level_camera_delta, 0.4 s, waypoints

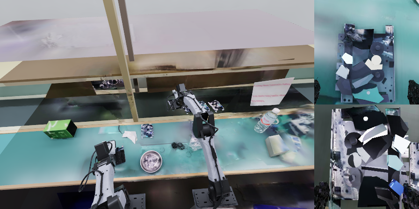R 134 794 739, -14 88 46, 96 1 29, 78. L -276 790 333, -13 83 54, 97 0 23, 93. Camera 854, -2 72 69, 100 3 0

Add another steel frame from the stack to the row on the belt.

R498525499499500499459 L503498500484501496501
